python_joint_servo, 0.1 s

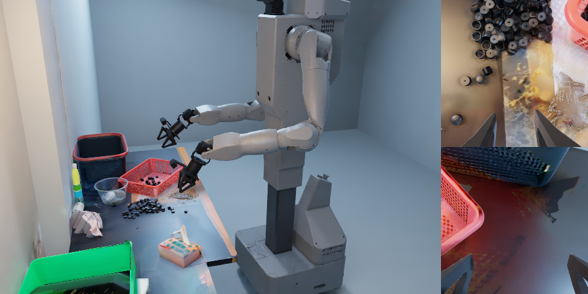R joints 5 -9 0 97 0 -41 1, 598 -295 139, 77 -8 -63, 2 -99 15, 89. L joints 17 30 -38 -83 56 45 -24, 633 184 81, 53 -11 -84, -18 -98 2, 35. Torso joints -170. Base. Camera 1084 1792 884, -35 -87 -34, -93 37 0
right.servo_j([0.091, -0.158, -0.005, 1.687, 0.004, -0.714, 0.012])
right.gripper.move(0.089)
left.servo_j([0.303, 0.526, -0.657, -1.441, 0.978, 0.780, -0.423])
left.gripper.move(0.035)
torso.move(-0.170)
base.move(0.000, 0.000, 0.000)

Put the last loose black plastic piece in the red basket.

left.servo_j([0.297, 0.568, -0.680, -1.428, 1.025, 0.745, -0.434])
left.gripper.move(0.036)
